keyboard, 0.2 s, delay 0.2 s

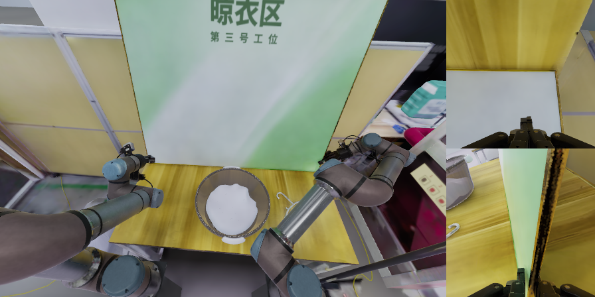R 649 867 717, -77 64 0, 22 26 94, 12. L -393 740 628, 3 64 77, -100 0 4, 0. Camera 942, 2 72 69, 100 -2 0

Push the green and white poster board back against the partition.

R> d6 f1 e1 z23 L> f4 w5
